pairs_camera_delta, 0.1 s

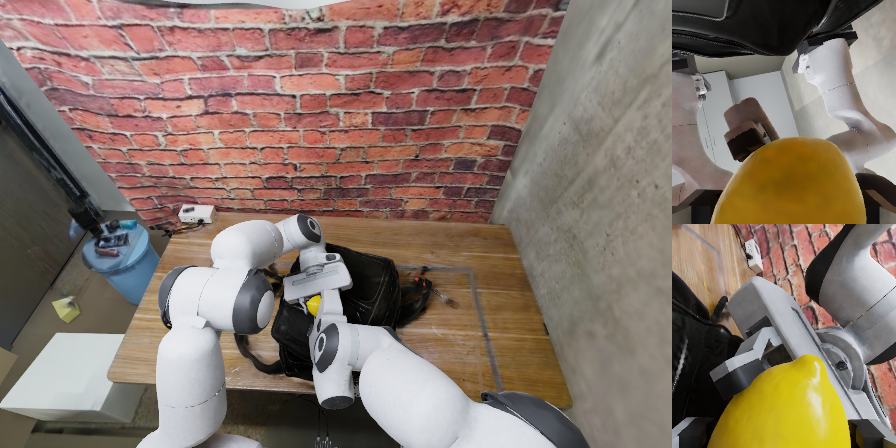R -43 232 941, -16 -51 84, 23 -85 -47, 70. L -42 233 941, 17 82 -55, 96 -27 -11, 65. Camera 1146, 1 -64 -77

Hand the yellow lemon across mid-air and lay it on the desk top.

R: position x=-1 y=+0 z=+1 rotation rx=+0.5 ry=-0.2 rz=-0.3 grip=-6 | L: position x=+0 y=+0 z=+0 grip=-4
